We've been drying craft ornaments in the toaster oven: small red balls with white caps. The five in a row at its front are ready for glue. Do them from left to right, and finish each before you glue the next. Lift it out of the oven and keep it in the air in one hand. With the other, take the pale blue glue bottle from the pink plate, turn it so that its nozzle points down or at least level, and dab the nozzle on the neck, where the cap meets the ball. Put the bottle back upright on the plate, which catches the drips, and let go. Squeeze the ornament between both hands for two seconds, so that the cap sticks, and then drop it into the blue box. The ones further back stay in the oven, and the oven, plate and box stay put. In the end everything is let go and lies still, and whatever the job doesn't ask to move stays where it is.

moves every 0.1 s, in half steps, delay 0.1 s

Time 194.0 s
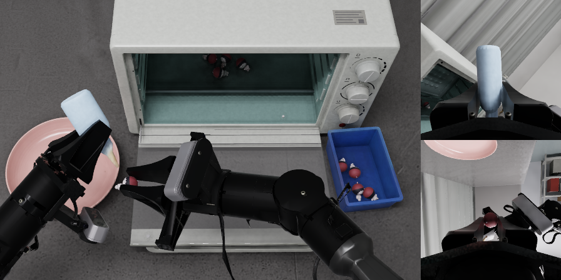C561 R477668324406526524475499403020 L471652337563473573542433439025

R499496503 L512534487
R499496503 L511528491503500501500
L511524495
L508518499
L505514502
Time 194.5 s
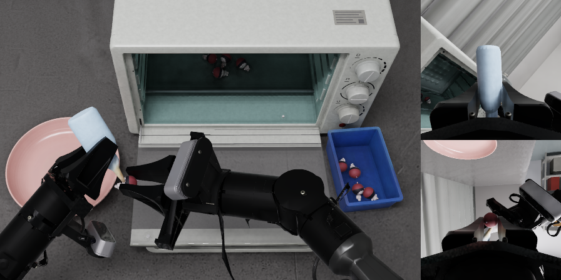C561 R477668324406525524475498403020 L473656334562471573542434438025

R502496499 L505512502
L506512504
L506514504
L506514504
L506514504
L505512502
L505512502
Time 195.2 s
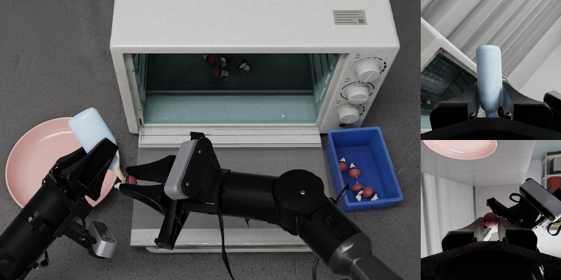C561 R477668324406525524474497403020 L473657334562471573542434437025

L505510502
L505510502
L505510502
L505510502
L503510503
L503508501
R499496498 L503508501
R499496498 L503508501
R499496498 L503508501
R499496498 L503508501
R499496498 L503506501
R499496498 L502506499
R499496498 L500506500
R497496499 L503506501
R499496498 L502506499
R499496498 L500506500
R499496498 L496492510
R497496499 L490478519
R497496499 L484462530
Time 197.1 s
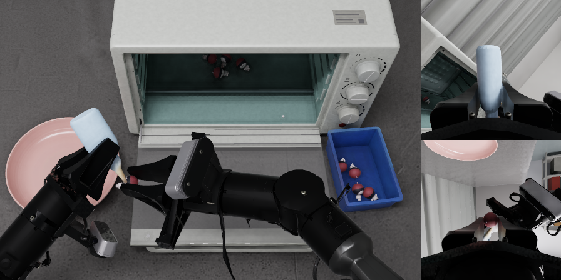C561 R477668324406525525474497404020 L473656335563471572541434437025

L479450539
L475464534485504491500
L475484528473506481500
L468512528451510466500
L463528530439512456500
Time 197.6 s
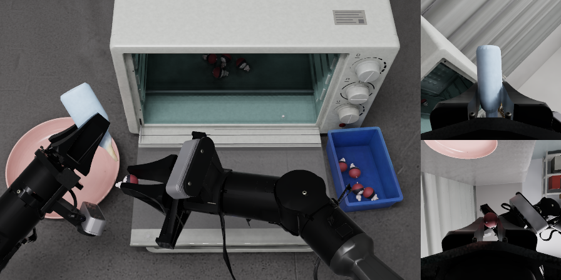C561 R477668324406524525474497404020 L470653341564476573534423445025

L456542531425512444500
L455548531418510436500
R502506506508498493500 L454552530414506431500
R505512511517496489500 L452556530412502428500
R508520520528494480500 L450556531411498426500
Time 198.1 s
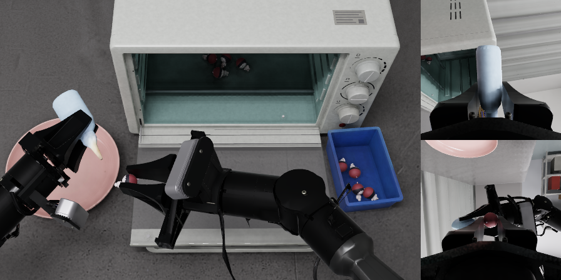C561 R477667324406525525475500403020 L463663345562490577497401490025

R511528528537492474500 L448558532411494426500
R512526530536492477500 L448556532413490425500
R512524525528494480500 L448554532414486427500
R509516518517498489500 L447552530416482426500
R508510514508500493500 L446554531418478426500
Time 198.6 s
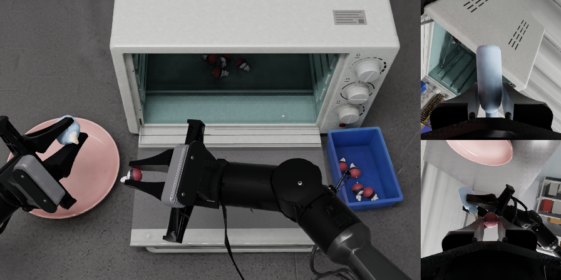C561 R478671328408532525482523404020 L456677350559510580449428546025

R506508510 L446556531421472428500
R506506510 L446560531424470430500
R506506510 L452568526439474447500
R506506510 L461574520456478460500
R506506510 L472570511477486481500
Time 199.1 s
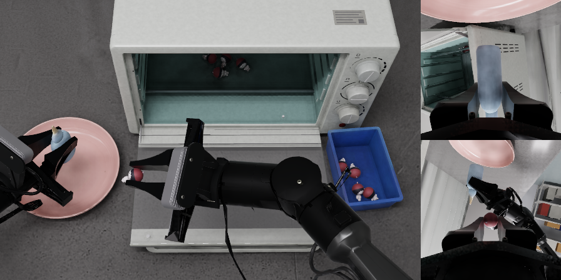C561 R479671328409533524484526405020 L448694355556528578420494559025

R506506510 L481566506493490492500
R506506510 L486546503501494497500
R506506510 L486530503506494500500
R504506509 L488512503507496501500
R503506507 L488504503507496501500
